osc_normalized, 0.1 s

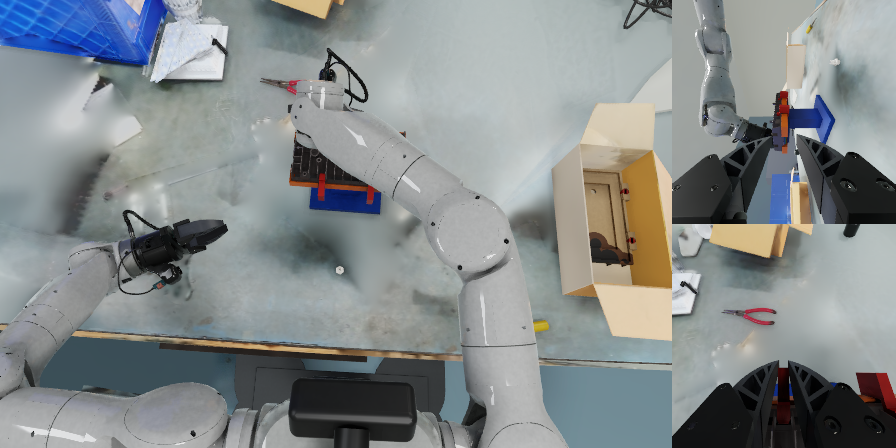R 625 62 175, 54 -2 -84, -4 -100 0, 12. L 364 268 161, 40 -92 0, 0 0 -100, 40. Camera 99 18 1038, 31 2 -95, 5 -100 0

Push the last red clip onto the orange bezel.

[-0.011, 0.000, 0.000, 0.000, 0.000, 0.000, 1.00, 0.000, 0.000, 0.000, 0.000, 0.000, 0.000, 0.11]
